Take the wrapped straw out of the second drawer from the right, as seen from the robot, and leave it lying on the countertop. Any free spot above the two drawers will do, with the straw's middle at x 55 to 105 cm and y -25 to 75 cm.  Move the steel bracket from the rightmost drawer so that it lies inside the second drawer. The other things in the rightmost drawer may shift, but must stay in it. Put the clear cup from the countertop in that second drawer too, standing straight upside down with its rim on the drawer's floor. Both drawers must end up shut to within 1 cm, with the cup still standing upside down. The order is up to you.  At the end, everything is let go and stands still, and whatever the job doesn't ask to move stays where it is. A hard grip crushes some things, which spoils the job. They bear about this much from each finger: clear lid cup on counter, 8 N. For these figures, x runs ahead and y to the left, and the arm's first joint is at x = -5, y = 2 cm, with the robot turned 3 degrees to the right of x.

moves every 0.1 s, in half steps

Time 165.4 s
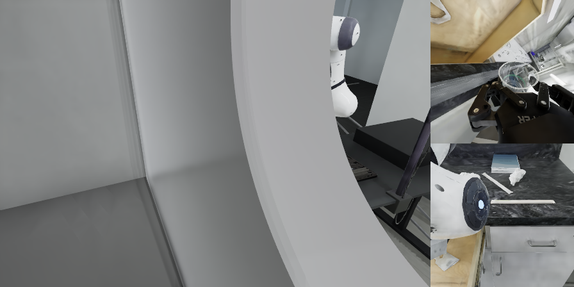C529 R558656395507539408590458489077e594531501

R495572466493470554500
R495572466494470556500
R496574468493470554500
R496578468494470551500
R495588471493476542500
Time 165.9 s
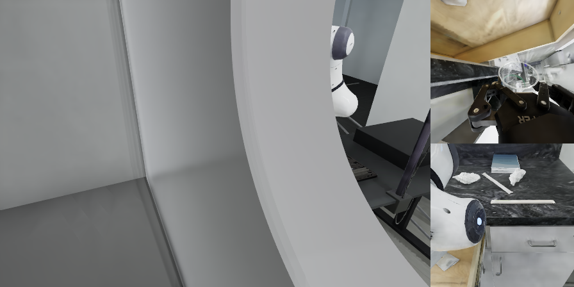C529 R560668392512539409599486507077e588537493

R494598472494480535500e489572408
R490608473494486526500e508580389
R488616474495492521500
R487590475497496515500
R484584479498498513500
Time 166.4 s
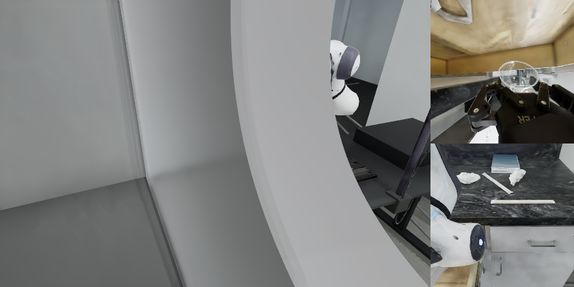C529 R563683391516540410599495515077e589547479

R478576485498500513500e508570432
R471568493498502513500e513562440
R473564501499502512500
R479554507502500512500
R478546510504500512500e525538459
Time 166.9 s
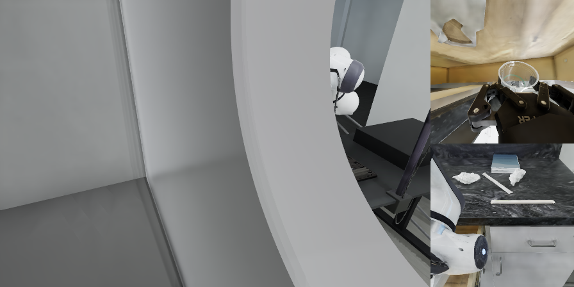C529 R561693393516542411599496515077e592554471

R476538511504502512500e534534461
R480534509506502511500
R486532508505502509500
R488526504501502506500e536528467
R485524506501502506500e538530466
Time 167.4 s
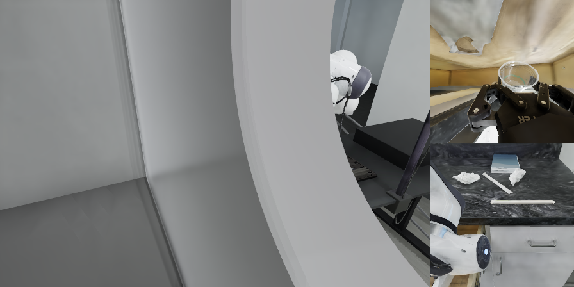C529 R560696395515545412599497515077e596557468

R484528509504502507500
R488532511504502507500
R488532511504502507500
R486532512504502507500e538538466
R487530509503502505500e536536467
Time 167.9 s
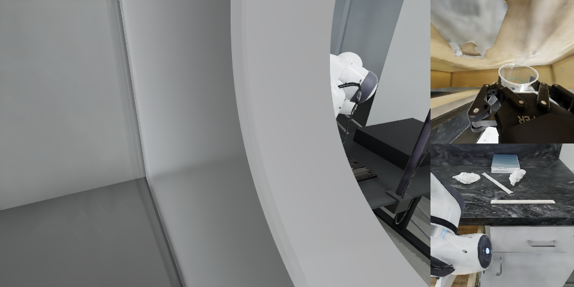C529 R559697397515547413599497515077e600558465

R489528506501502506500
R491526500501500506500
R489522501499500507500
R487518500499502507500
R487516498499502507500
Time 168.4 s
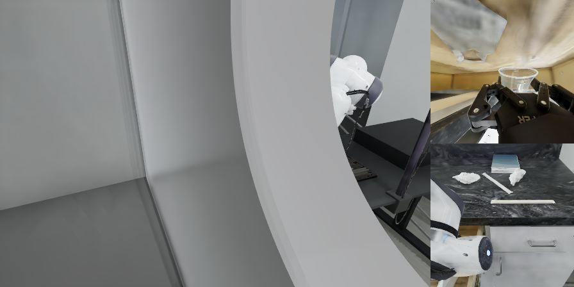C529 R559700398514548414599497514077e604561462

R491512496499500507500
R494508494
R497502495
R498498496
R499496498
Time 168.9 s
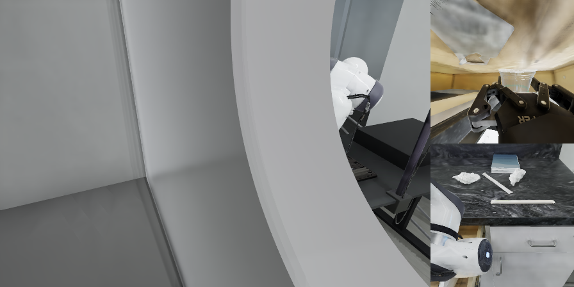C529 R558701397513549414599500515077e604563461

hold
hold
hold
hold
hold
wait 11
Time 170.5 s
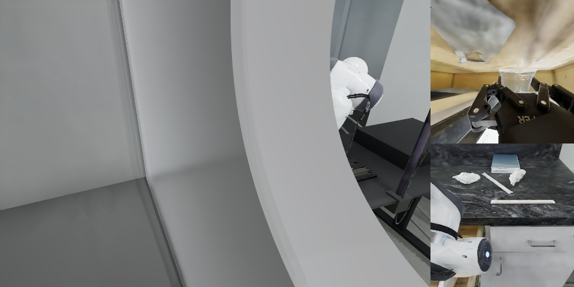C529 R558701397513548413599501515077e604562461

hold
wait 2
R501500502499500498510
R501500502499500498510
R501500502499500498508
hold
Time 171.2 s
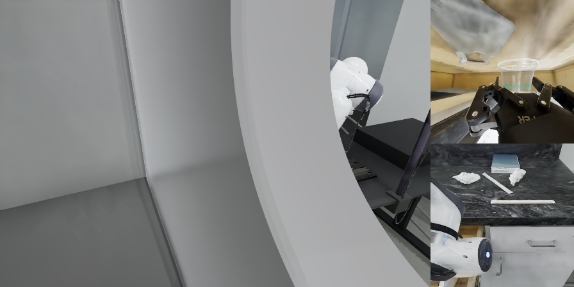C529 R558701397512548413599501515087e604562461

hold
hold
hold
hold
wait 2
R502498499
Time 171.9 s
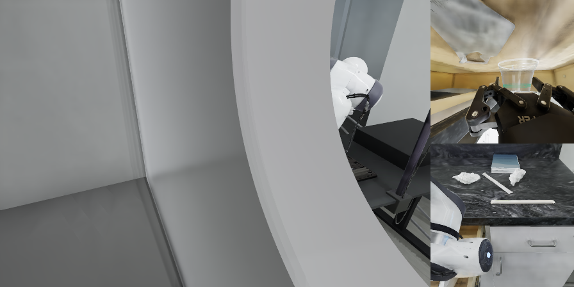C529 R558701397513548413599500514087e605562462

R502494499
R501472502503500501500e531484503
R500454504504500500500e542468511
R503422510509500500500
R510400510512498501500
R521386523520498503500
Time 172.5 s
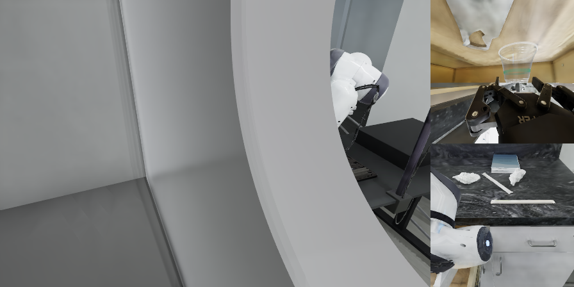C529 R558691397513550414599500515087e609555465

R532382533525500505500
R548396547527502504500
R563414557527504504500
R564436559524504503500e540408608
R566456567524502503500
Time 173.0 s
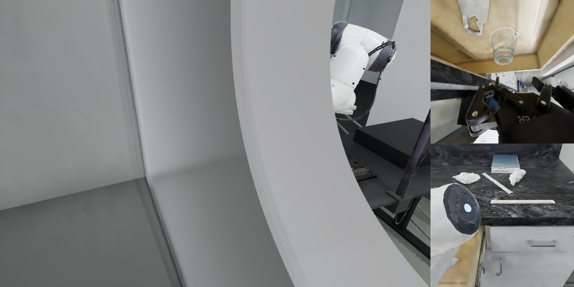C529 R566676405512562422599500515087e617537482

R566472571524502503500
R564480572522504504500
R565484574522504502500
R563484575520504503500
R561486574518504504500
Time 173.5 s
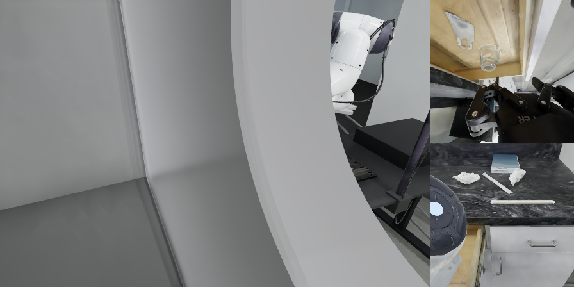C529 R578675417510572431599499514087e619528495

R539484552511504503500
R539484552512506505500
R541488555513506507500
R550490564515506508500
R559500566515504506500
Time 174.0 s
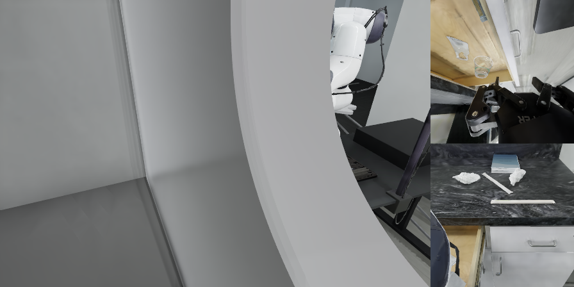C529 R589675430508579439599498511087e617524506

R561508567515504506500
R551510556515504506500
R541524546512504505500
R531532536510504506500
R521538530510504506500
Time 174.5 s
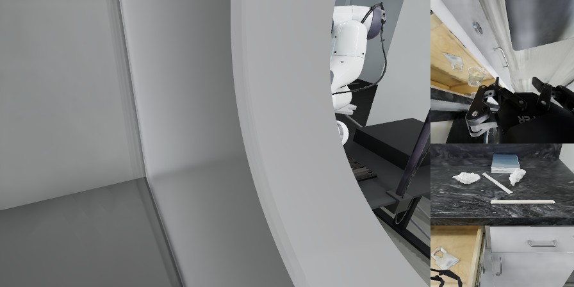C529 R600679440507582444600497508087e617523509

R510534518508502507500
R501536506506502506500
R496538500504502507500
R492538498504502507500
R492536498504500507500
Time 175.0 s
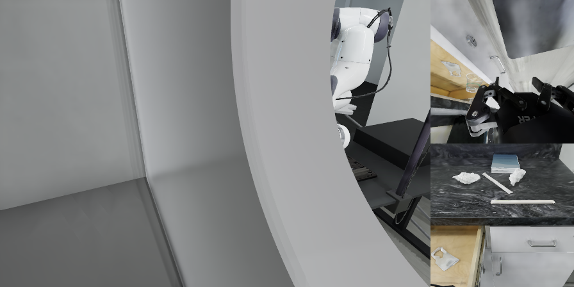C529 R602685444506584446600497506087e621524505

R491532496504500507500
R492528493503502505500e555522454
R490526490501502506500e561524453
R487526489501502506500
R485524490501502506500
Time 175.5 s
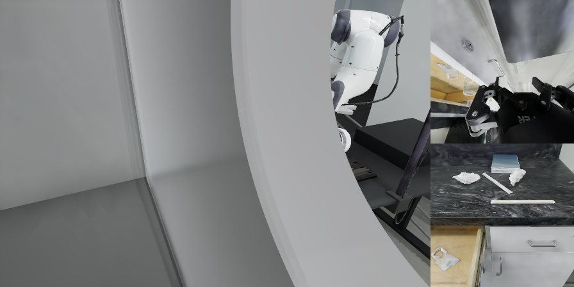C529 R604689444506584446600498508087e626526499

R481518490501504506500
R477510487501504506500
R478504485500506504500
R479502482500506504500
R481500481498504505500e526510486
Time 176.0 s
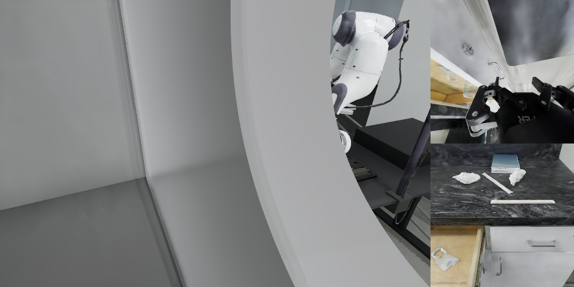C529 R603690445505585447600498507087e629528497

R482502483
R489502488
R493504492
R496502497
hold
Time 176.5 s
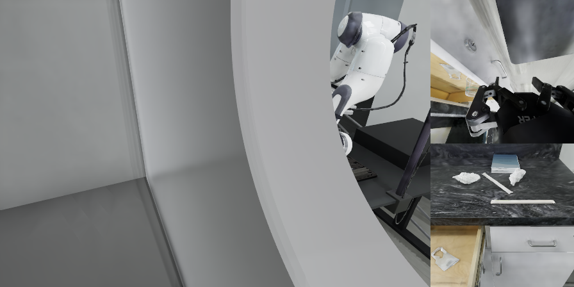C529 R601691443503585447600501506087e632529495

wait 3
R503498501
R503498501
R504498503
R504498503
R504498503
R504498503
R504498503
R504498503
R504498503
R503498501
hold
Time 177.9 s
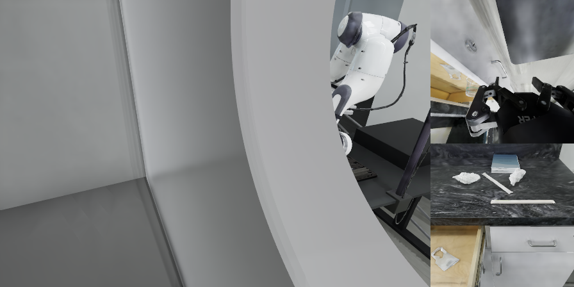C529 R601690443503585447600501506087e632529495

hold
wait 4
R496500500
R492500498
R483500493
R474500489
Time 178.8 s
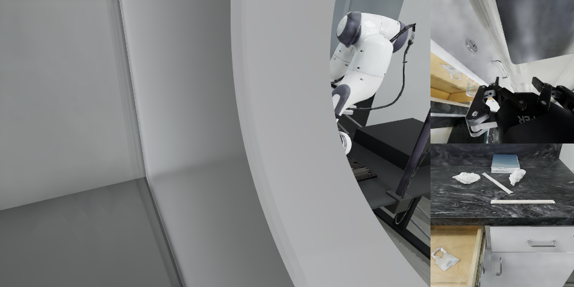C529 R600690443503584447600500506087e632529495

R456502481497502499500e519516476
R440502473496506500500e524522464
R419508469491512500500
R401514465490516503500
R406516469493514504500
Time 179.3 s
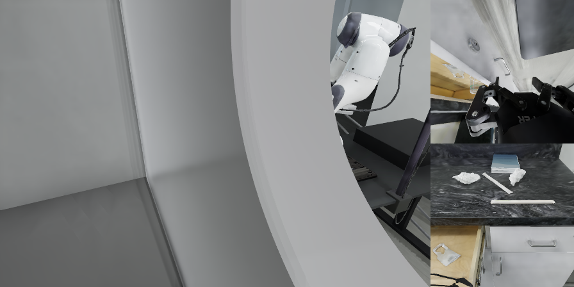C529 R592689439502580440600498501087e631531492

R395520470492518507500
R389522471489520506500e534564416
R394522473491520505500e536564419
R387524472489524506500
R382524471488526507500
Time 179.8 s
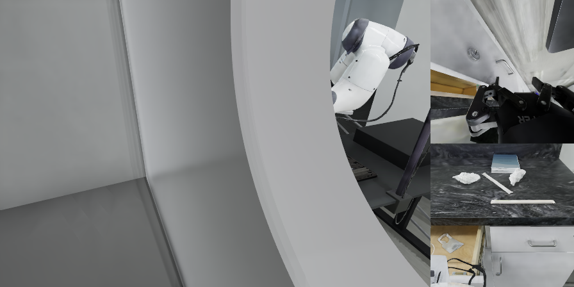C529 R578690435495574433600498491087e632537483

R389524471489526508500
R385528473487526509500
R386532471484528509500
R396534472485524506500
R394536473487522505500
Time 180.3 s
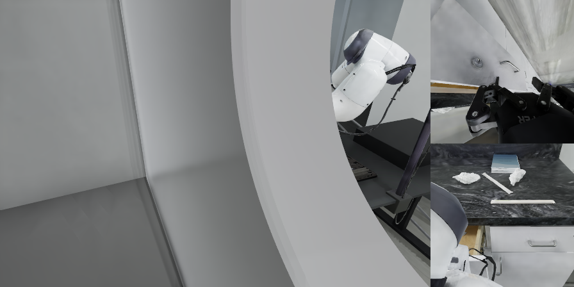C529 R561691430482564426597500476087e631545473

R391536471488522504500
R413532474493516504500
R422532474496512502500
R430530472498508501500
R437528473e470544466
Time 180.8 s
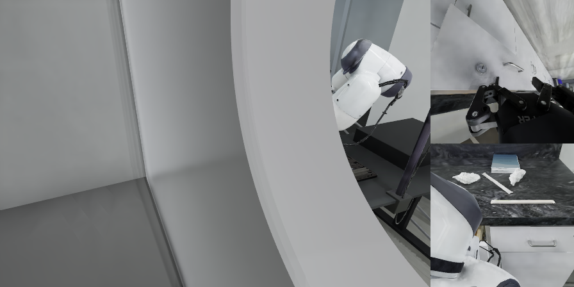C529 R548692426474559424595501468087e627552467

R440528473e468540470
R444526476
R446526477
R451528477505500497500
R450528475505500497500
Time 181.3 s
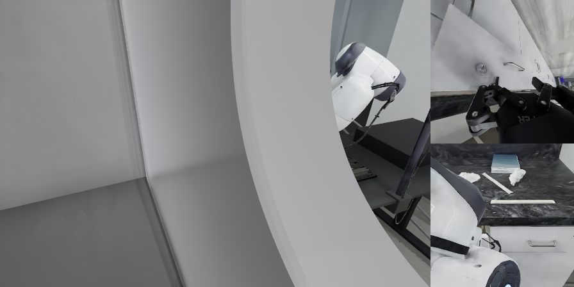C529 R540692423473558423594501467087e622554465

R445528473505500497500e465534478
R439528472505500497500e461534478
R436528471505500497500
R439528472507502496500
R449526478508502498500
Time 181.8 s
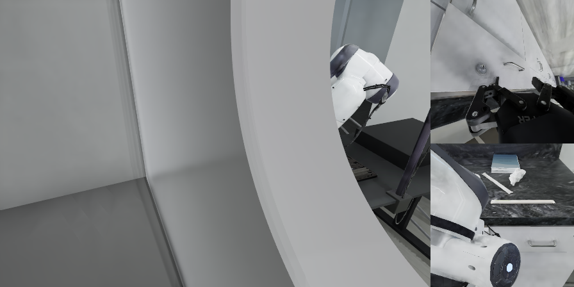C529 R534692421473557422594500467087e617555464

R465528482508502498500
R496522497509500495500e491508496
R522518511511498494500e500492504
R543490525511498494500
R559460534508498493500
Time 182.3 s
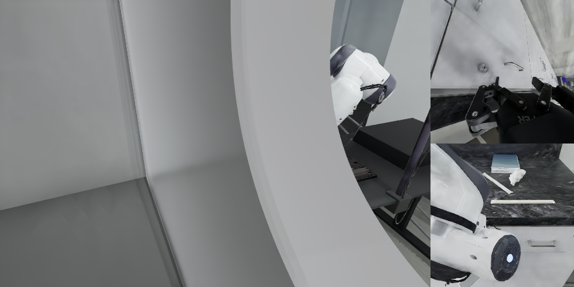C529 R529690421471557423594501466087e615554466

R565414535506498494500
R565380531506498494500
R558356523504498495500
R553342514503496496500
R548386508502496495500
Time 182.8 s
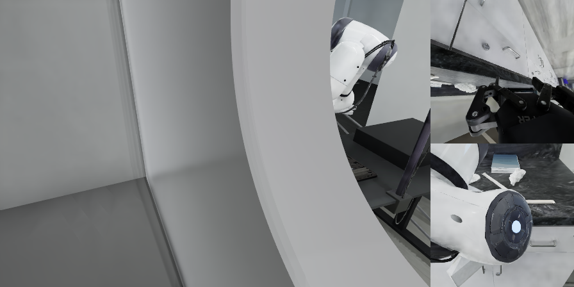C529 R533671425470559425594503465087e619536482

R543432504499496494500
R536474503500496496500
R529496503504494498500
R522504499506494499500
R517506498507494501500
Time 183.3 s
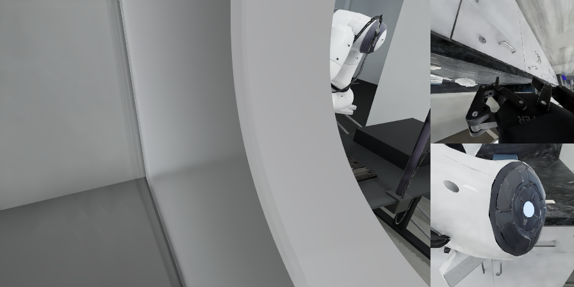C529 R537662426472558424594499465087e615527498

R512502496504496500500
R507500496
hold
R497498499
R495496498
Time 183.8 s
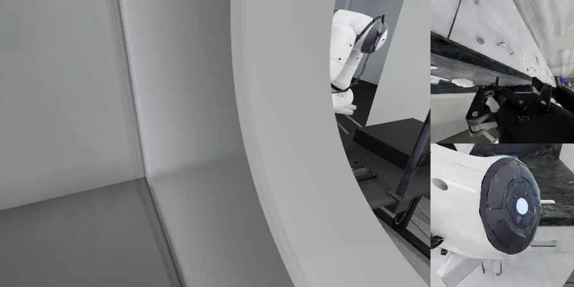C529 R539663426473560424594500467087e615527498

R496498497
R496498497
hold
hold
hold
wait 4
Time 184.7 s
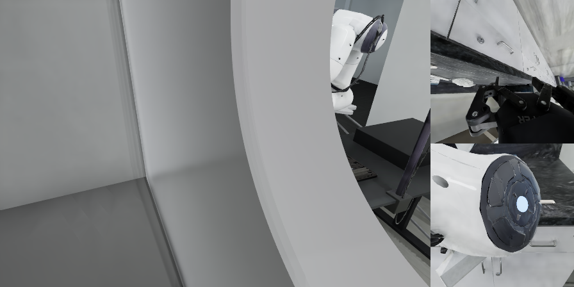C529 R539662426473559424594500467087e615527498

hold
hold
hold
hold
hold
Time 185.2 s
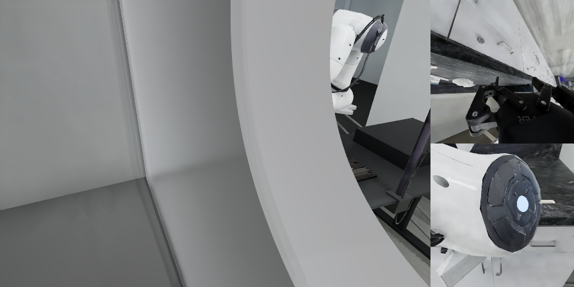C529 R538662426473559424594500466087e615527498

hold
hold
hold
hold
hold
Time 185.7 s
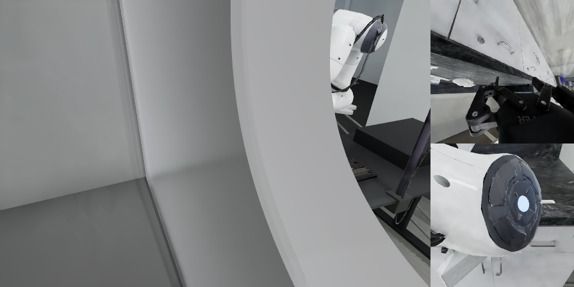C529 R538662426473559424594500466087e615527498

done
